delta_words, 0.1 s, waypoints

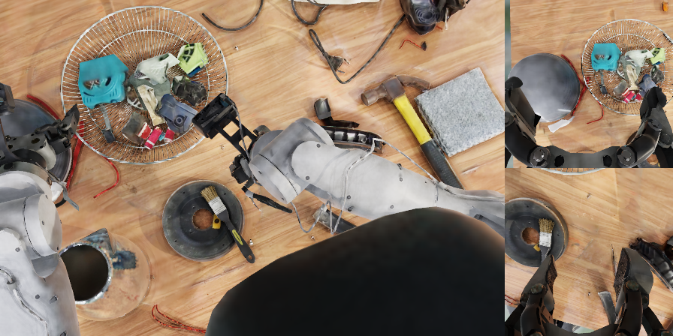R -5 948 241, -26 93 27, 71 -1 70, 69. L -340 828 269, -19 58 79, 97 -3 25, 120. Camera 1110, 0 97 22, 100 0 0

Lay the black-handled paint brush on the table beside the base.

R left 20 down 16 near 24 tipnear 2 ccw 1 tipright 2 close 4
